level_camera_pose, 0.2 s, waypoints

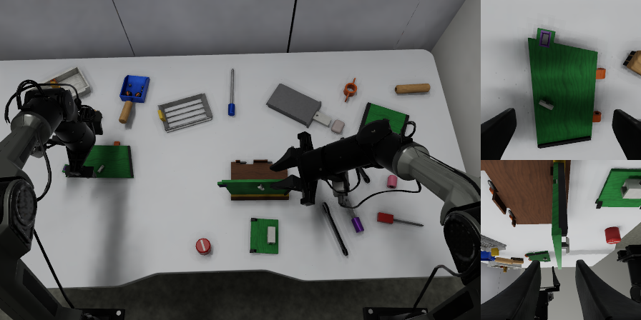R 71 739 284, -71 70 1, -2 0 -100, 32. L -337 790 363, -2 100 6, 2 -6 100, 98. Camera 853, -1 92 40, 100 1 0
R518685321429570501498500400032 L416698341498600506502494600098

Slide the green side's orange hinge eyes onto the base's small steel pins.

R518685321429570502497500400033 L416702341498600507502493600097
